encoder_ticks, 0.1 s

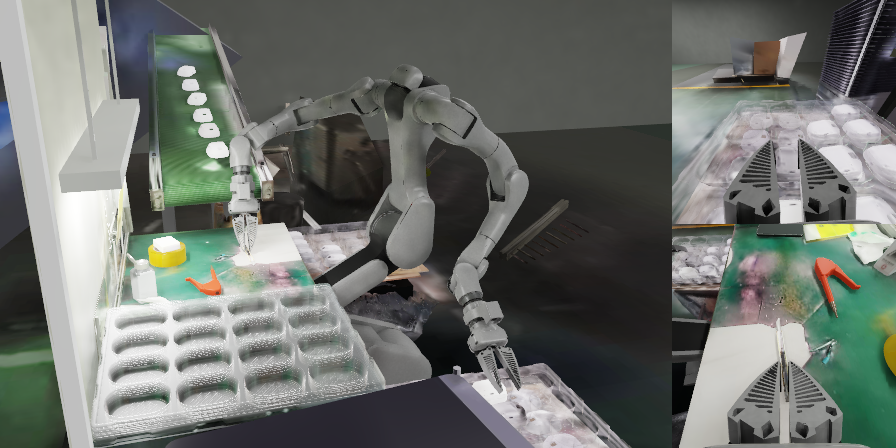R joints -29 -62 -69 -107 25 -41 55, 495 -141 289, 7 45 -89, 99 -16 0, 13. L joints 140 -4 -16 -102 -44 -24 45, 1 628 132, 8 86 -50, 100 -9 0, 43. Camera 883 1744 1064, -33 -88 -34, -94 35 0
1722,1338,1260,831,2333,1585,2674,13,3646,2000,1861,890,1543,1771,2560,43

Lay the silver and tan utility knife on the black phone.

1736,1329,1266,816,2339,1570,2687,8,3646,2000,1861,890,1543,1771,2560,42
